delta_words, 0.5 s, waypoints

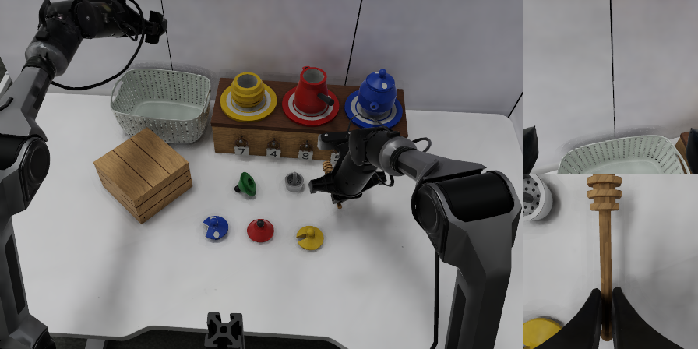R 151 837 589, -12 97 23, 98 8 19, 6. L -236 592 826, 24 55 80, 95 5 -32, 99. Camera 891, 0 79 61, 100 0 0

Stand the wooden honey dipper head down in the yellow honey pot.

R left 108 up 101 away 32 tipaway 5 cw 27 tipleft 29 close 6 L tipaway 0 open 1
